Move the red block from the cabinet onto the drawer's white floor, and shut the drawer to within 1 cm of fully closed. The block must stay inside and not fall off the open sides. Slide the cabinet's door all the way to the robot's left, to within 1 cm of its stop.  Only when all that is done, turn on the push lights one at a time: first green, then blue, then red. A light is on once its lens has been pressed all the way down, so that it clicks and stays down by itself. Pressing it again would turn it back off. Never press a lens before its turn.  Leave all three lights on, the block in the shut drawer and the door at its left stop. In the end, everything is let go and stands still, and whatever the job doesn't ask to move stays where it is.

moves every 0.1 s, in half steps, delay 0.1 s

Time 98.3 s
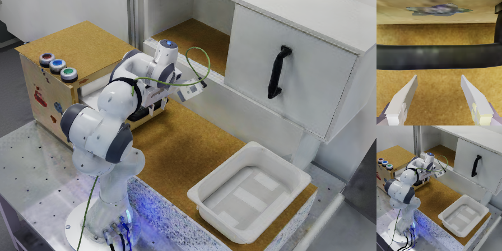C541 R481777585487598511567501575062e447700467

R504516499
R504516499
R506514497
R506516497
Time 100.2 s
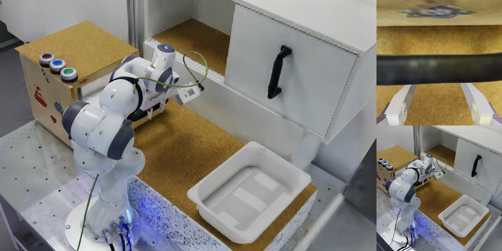C541 R479781588487599510566501575062e449698470

R445498547
R454498538
R459498536
R458498537
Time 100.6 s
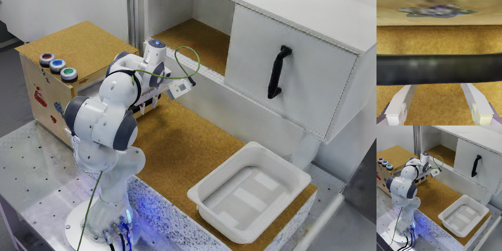C541 R469781597487599510566501575062e450695476

R439498552
R435498556
R442498549
R445496547
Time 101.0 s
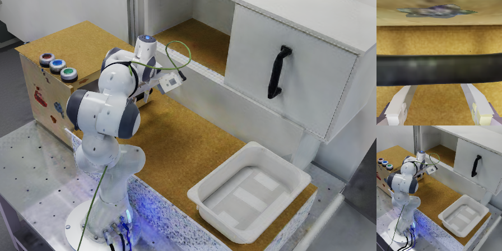C541 R459781606487599510566500575062e450693483

R442496549
R439496552
R445496547
R465496530
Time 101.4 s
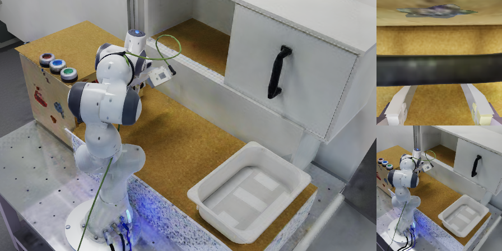C541 R447781616488599510566500575062e450690492

R472498523
R475498521
R470498526
R472498523
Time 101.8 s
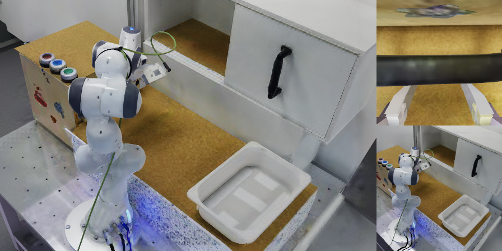C541 R443781620488599511566500575062e449689496

R480498516
R483498511
R483498511
R481498512
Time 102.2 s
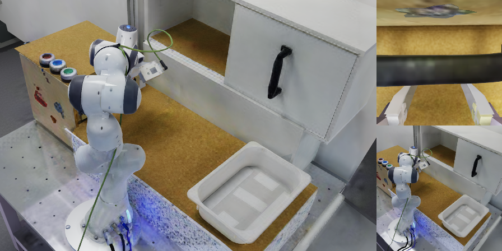C541 R440781622488599511566500575062e449689499

R481498512
R483498511
R488498508
R493498504
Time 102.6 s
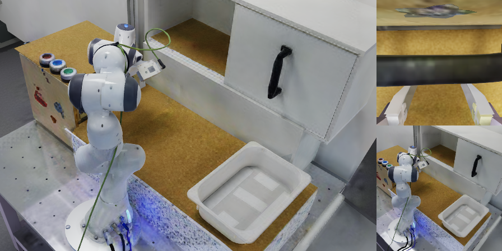C541 R438781624488599511566500575062e449689501

R494498503
R496498501
R496498501
R496498501
R496498501
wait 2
R518482508506506500500e503502489
R584438525518524499500e511506468
R679376535534548495500e520512434
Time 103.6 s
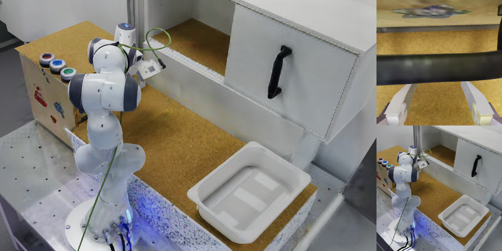C541 R450771629490597523576493564062e450690494

R766332502543566496500e527522406
R817310451550580497500e524534386
R690392453528548498500e515524431
R698398412530552499500e509532428
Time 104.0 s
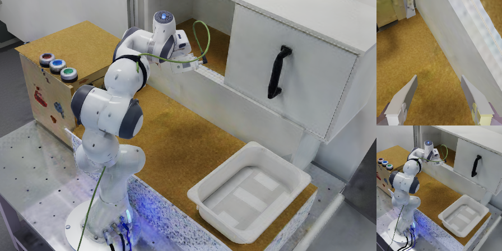C541 R503738621508585551597480517062e453697476

R769368356547582503500e504544414
R729398355534554498500e502542418
R672438321528544506500e502556412
R691436314538570508500e493548438
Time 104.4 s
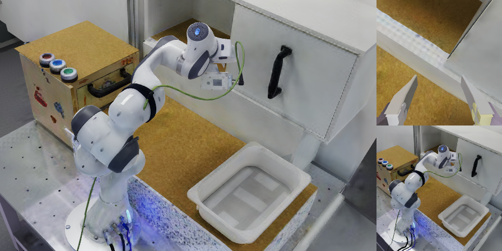C541 R542719595529571564595486473062e453705461

R669456324524548499500e490540446
R600492332522530506500e493558432
R590490371524542508500e493536463
R596496354516536502500e487530468
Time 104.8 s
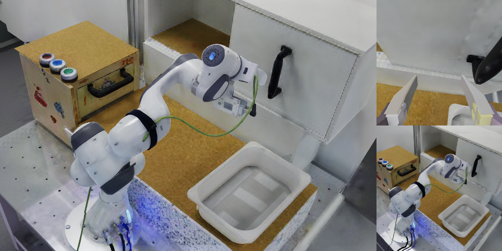C541 R578711550554558561576499435062e452713451

R523510440507508502500e495526474
R494504511
R500502511
R502504493
